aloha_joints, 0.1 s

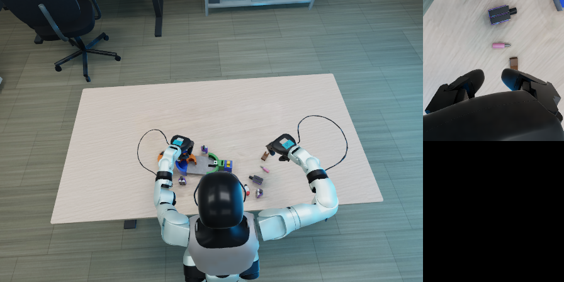R joints -41 -86 37 10 -15 -26 4, 301 -248 175, 0 0 -100, 70 72 0, 23, tips -11 67 126, -10 97 124, -47 42 56. L joints -53 29 -11 38 58 -19 -25, 376 140 79, -13 -13 -98, 81 -58 -3, 13, tips 9 70 124, 10 91 128, 46 40 54. Camera -112 27 1105, 47 -1 -88, -5 -100 -2
[-0.928, 0.513, -0.187, 0.658, 1.006, -0.328, -0.430, 0.14, 0.009, 0.070, 0.124, 0.010, 0.091, 0.128, 0.046, 0.040, 0.054, -0.714, -1.508, 0.653, 0.175, -0.259, -0.458, 0.064, 0.24, -0.011, 0.067, 0.126, -0.010, 0.097, 0.124, -0.047, 0.042, 0.056]

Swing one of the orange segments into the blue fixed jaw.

[-0.988, 0.529, -0.221, 0.792, 0.980, -0.511, -0.375, 0.00, 0.009, 0.070, 0.124, 0.010, 0.091, 0.128, 0.046, 0.040, 0.054, -0.714, -1.508, 0.653, 0.175, -0.259, -0.458, 0.064, 0.28, -0.011, 0.067, 0.126, -0.010, 0.096, 0.123, -0.047, 0.042, 0.055]
